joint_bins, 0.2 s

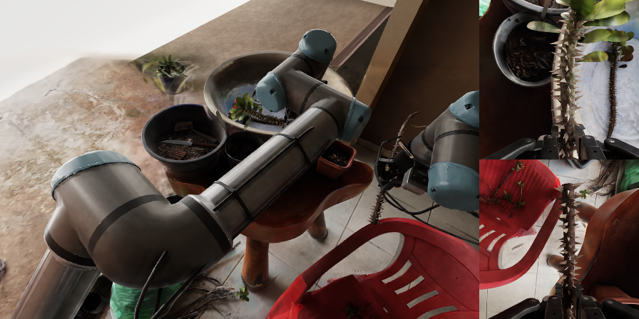R joints 69 -83 104 -121 -85 4, 579 -360 212, 20 3 -98, 41 91 11, 15. L joints 50 -41 39 -98 -77 55, 778 -98 226, 27 6 -96, 96 -8 27, 21. Camera 153 -3 788, 63 6 -77, 9 -100 0

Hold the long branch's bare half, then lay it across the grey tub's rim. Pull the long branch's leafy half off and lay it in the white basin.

128 128 128 128 128 128 0 136 150 104 115 123 145 0
